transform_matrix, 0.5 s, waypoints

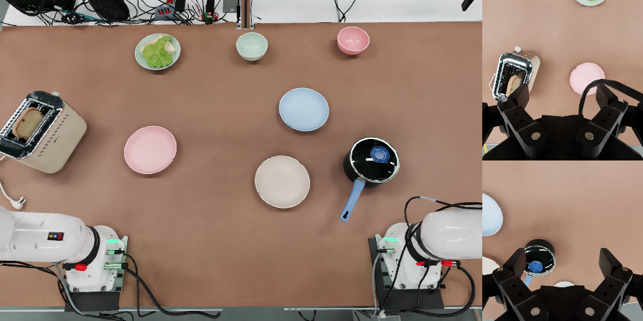R 533 -582 484, -3 -2 -100, -14 -99 2, 88. L 526 516 535, 1 1 -100, 1 -100 -1, 87. Camera -77 25 1033, 36 1 -93, -1 -100 -1
right matrix: 0.989 -0.141 -0.035 0.533 -0.142 -0.990 -0.018 -0.582 -0.032 0.023 -0.999 0.484; gripper: 0.088
left matrix: 1.000 0.006 0.007 0.526 0.005 -1.000 0.008 0.516 0.008 -0.008 -1.000 0.535; gripper: 0.087

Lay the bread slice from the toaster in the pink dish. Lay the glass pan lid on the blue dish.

right matrix: 0.995 0.006 -0.095 0.451 0.003 -1.000 -0.029 -0.535 -0.095 0.029 -0.995 0.406
left matrix: 0.993 -0.120 -0.014 0.480 -0.121 -0.987 -0.108 0.595 0.000 0.108 -0.994 0.463; gripper: 0.079
